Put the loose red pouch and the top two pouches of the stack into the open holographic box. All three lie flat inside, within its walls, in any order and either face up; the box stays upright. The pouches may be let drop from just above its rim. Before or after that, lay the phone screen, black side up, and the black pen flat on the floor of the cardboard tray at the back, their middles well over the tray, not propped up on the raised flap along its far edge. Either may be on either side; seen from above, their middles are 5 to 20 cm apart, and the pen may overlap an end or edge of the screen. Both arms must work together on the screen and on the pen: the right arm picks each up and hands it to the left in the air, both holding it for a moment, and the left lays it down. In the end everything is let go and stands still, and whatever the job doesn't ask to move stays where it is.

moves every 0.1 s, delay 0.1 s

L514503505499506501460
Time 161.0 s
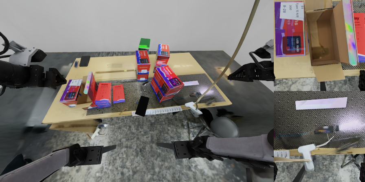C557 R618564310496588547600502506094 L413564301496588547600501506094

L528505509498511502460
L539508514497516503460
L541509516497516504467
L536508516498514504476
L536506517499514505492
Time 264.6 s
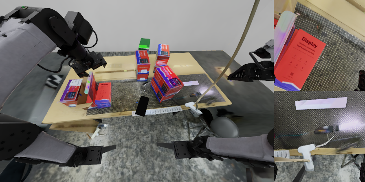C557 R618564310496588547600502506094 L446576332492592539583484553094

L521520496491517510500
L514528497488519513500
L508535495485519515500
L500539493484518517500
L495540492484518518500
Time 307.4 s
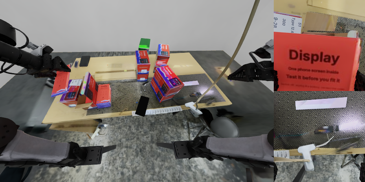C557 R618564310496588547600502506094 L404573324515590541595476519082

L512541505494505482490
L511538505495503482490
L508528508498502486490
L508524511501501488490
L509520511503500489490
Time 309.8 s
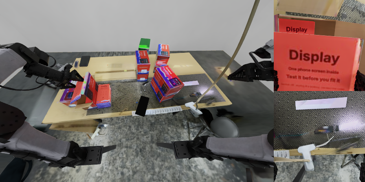C557 R618564310496588547600502506094 L411598325541588525585453523082

L502503504502500496490
L502503504502500496490
L502503504502500496490
L502503504502500496490
L502503504502500496490
L502503504502500496490
L501502503502500497490
L500502503
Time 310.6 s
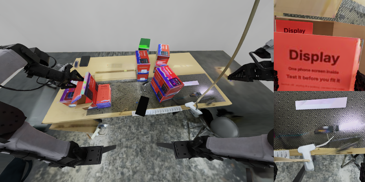C557 R618564310496588547600502506094 L411598326543587526584451523082

L499501502
hold
hold
hold
L501505502
L502508504
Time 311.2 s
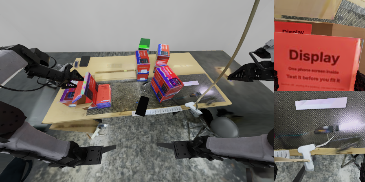C557 R618564310496588547600502506094 L411598327544586527584450522082

L503510505
L503507504
L504507504
L504506504
L506508505
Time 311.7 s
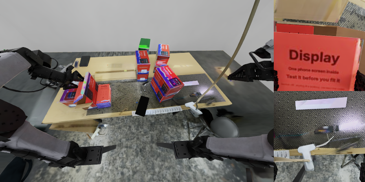C557 R618564310496588547600502506094 L411601328544586528584450523082

L507508506
L507506504
L506504503
L504502502
L504501501
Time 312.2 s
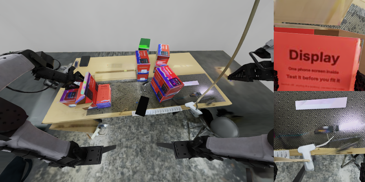C557 R618564310496588547600502506094 L411603329544586528583450523082

L504501501
L504501501
L504501500
L505501500
L504500501
L504501500
L505500500
L504500501
L504500500
L504500500
L504500501
L504500501
L504500500
L505500500
L505500500
L504500501
L504500500
L504500500
L505500501
L505500501
L504500500
L504500500
L505500500
L504500501
L504500500
L504500500
L504500500
L505500500
L505500500
L505500501
L505500501
L505500501
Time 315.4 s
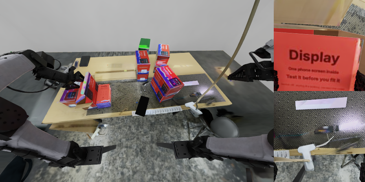C557 R618564310496588547600502506094 L412603329544586528583450523082

L504500500
L503500500
L503500500
L503500500
L503500500
L503500500
L503500500
L503500500
hold
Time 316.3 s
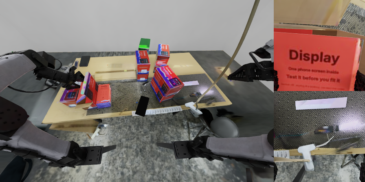C557 R618564310496588547600502506094 L413603329544586528583450523082

hold
hold
hold
L499499500500500501514
L499499500500500501513
L499499500500500501511
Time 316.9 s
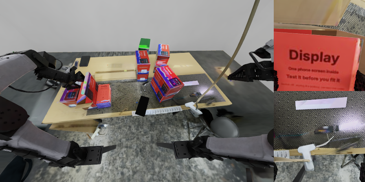C557 R618564310496588547600502506094 L413604329544586527583450523088

hold
hold
hold
hold
hold
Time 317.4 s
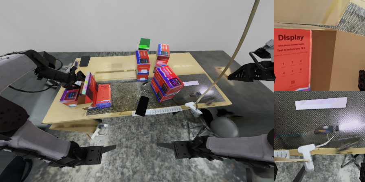C557 R618564310496588547600502506094 L413604329544586527583450523093

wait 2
R497506489500503500500 L493486499501501504500
R493511478500506500500 L487472498502502507500
R493510478500506499500 L487471499503502507500
R494505475502508497500 L488467494503503508500
R495507474503509496500 L490467489502503510500
R492514467501511497500 L489457489503503512500
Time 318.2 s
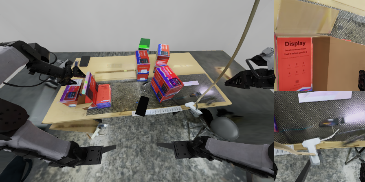C557 R614568304495589545600504503094 L410596332538587531587454520093

R497509477501509496500 L491465490503503510500
R490506482503504496500 L496464489505502511500
R483508485505500497500 L501463488506501513500
R476512483504497498500 L503456490508501515500
R468506489507492498500 L509448493512503517500
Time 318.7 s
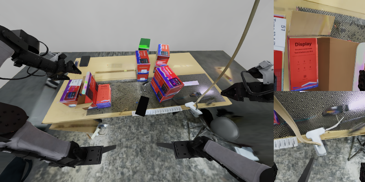C557 R607574292499589547600503496094 L408584331527590535593466516093

R461502497509487499500 L512448494513504517500
R466502502508487500500 L511459493510503515500
R464502503508486501500 L518470495508507513500
R462502504509485502500 L524478496506510513500
R466501504508487502500 L523483497505510511500
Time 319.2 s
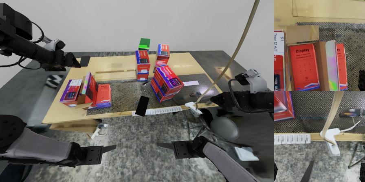C557 R593576288493585552599501513094 L415571331515589544598481505093

R464501503509489502500 L525484497506513511500
R462502504509489502500 L525485497507514511500
R463503504508490503500 L524485498507515510500
R466505504507497502500 L527486499507516510500
R468508506506503500500 L527488501507516510500
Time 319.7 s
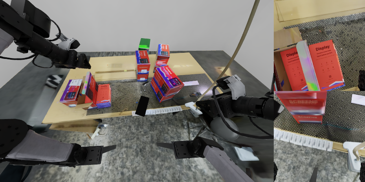C557 R576578287478581555594502534094 L429570332515589543599490487093

R469511507505507500500 L527488502507516510500
R474511509505515499500 L528487504508516509500
R478512513505522500500 L528487506508516509500
R479513515505525500500 L526489507508516509500
R480513518505529500500 L527492508507516509500
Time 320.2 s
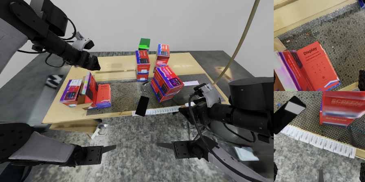C557 R558584283474581553591502542094 L443568331516589543594499466093

R477514519505529500500 L527498509506516510500
R476514517506528501500 L527500511505516510500
R475514515507527502500 L523503510505517509500
R473513514507526503500 L519503510505517508500
R472513513507524502500 L516504508505517508500
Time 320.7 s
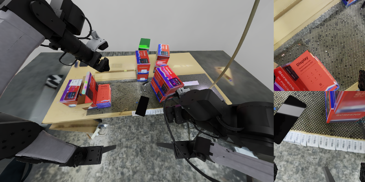C557 R545593283489584554597499522094 L455568332518589543584508447093

R470512512507523503500 L513508508505518507500
R467510511508522504500 L510511508505519506500
R465505512508520505500 L507514508504518505500
R462504512508519505500 L504517506504520504500
R462506511508519504500 L502516504505521502500
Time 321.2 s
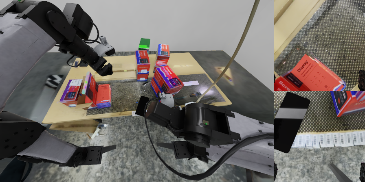C557 R531603283502585553600496502094 L459573332519590539571515431093

R463507509508518503500 L500515503505521501500
R464510508507517503500 L497510501506521499500
R464511508507517502500 L495504501508522498500
R466511508507516502500 L496502499508521498500
R473518510506514500500 L497503499508522498500
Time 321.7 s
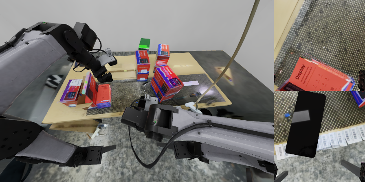C557 R515610284510585552599498484094 L458584330525592531553514417093

R484524512506512498500 L498504499508522498500
R489526514506510497500 L497505499507521498500
R491519514507507498500 L498500499507517497500
R495515515507505498500 L499498500507514497500
R499511516508503499500 L499497499506513497500
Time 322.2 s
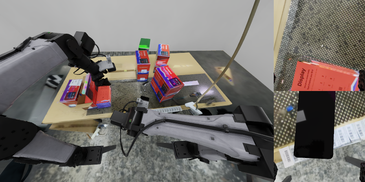C557 R508622285517585550596496473094 L456590329530592526535515407093

R502511516508502498500 L499497499506511497500
R506512516507502496500 L498496499506510497500
R511514515506502494500 L499496499505508497500
R512514513506501493500 L499494499505507498500
R512511511505501493500 L499493500505506497500
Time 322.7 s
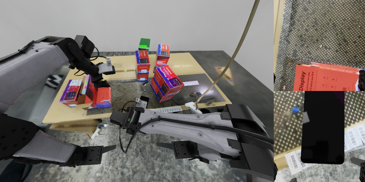C557 R506625287515584552596500471094 L456593329533591524525516405093

R509505509505501495500 L499493500504504497500
R507501508504501496500 L499493500504503497500
R506498506503501497500 L499492500504502497500
R506498506503501497500 L499492500504502497500
R506498506503501497500 L499492499503502497500
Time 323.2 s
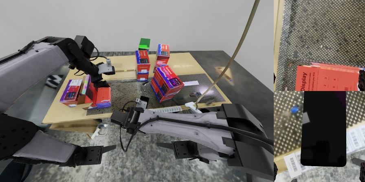C557 R506627288515584552596501471094 L456593329534591524523517404093

R506498506503501497500 L499492499503502497500
R506498506503501497500 L499492499503502497500
R506498506503501497500 L499492499503502497500
R506498506503501497500 L499492499503502497500
R505498505503500497500 L499492499503502497500
R505498504503500497500 L499492499503502497500
R504499502502500497500 L499492499503501497500
R503500501 L499492499503501497500
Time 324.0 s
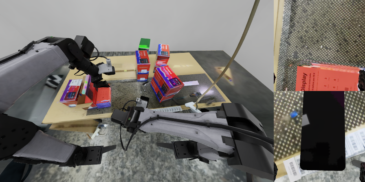C557 R506626289516583554595501470094 L456593329534591524522517404093

R503500500 L499493499503501498500
R503500500 L500493500503501498500
R503501500 L500493500503501498500
R503501500 L500493500503501498500
R503501500 L500493500503501498500
R503501500 L500493500503501498500
R503501500 L499494500503501498500
R503501500 L499496500
